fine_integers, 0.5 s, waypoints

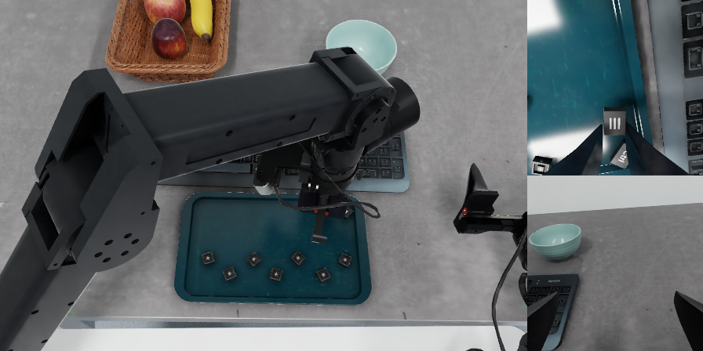R 239 -304 127, 97 0 -24, -2 -100 -7, 88. L 245 -79 38, 1 1 -100, 97 -23 1, 14. Camera -33 5 623, 48 0 -87, -1 -100 0
23931,-30382,12744,-24421,830,-19086,8780,24478,-7923,3756,24623,19469,197,1411

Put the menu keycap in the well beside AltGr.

23931,-30389,12746,-24420,834,-19089,8780,29796,-3682,5695,23272,20397,2281,705
